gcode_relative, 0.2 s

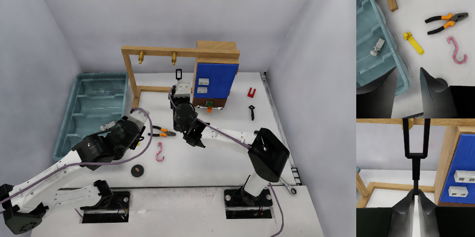R 380 -12 290, 100 3 7, 3 -100 2, 6. L 207 177 242, 81 -14 -58, -37 -87 -31, 35. Camera -167 10 942, 53 -2 -85, -2 -100 1

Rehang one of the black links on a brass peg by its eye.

T1 G91 G1 X-16.6 Y-8.4 Z-3.9 A-2.1 B6.5 C4.9 S0.0
T2 G91 G1 X0.7 Y-17.4 Z0.0 A5.3 B-4.0 C-4.6 S36.2
